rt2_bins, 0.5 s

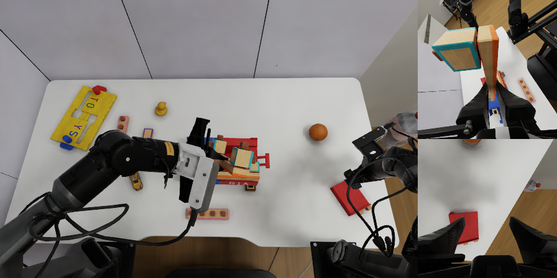R 241 -423 75, 20 -15 -97, 41 -88 22, 96. L 191 3 317, 14 -71 -69, -88 23 -42, 16. Camera 12 8 854, 40 3 -92, 0 -100 -4

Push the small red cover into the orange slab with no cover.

0 109 133 125 151 148 118 8 128 128 128 128 128 128 255
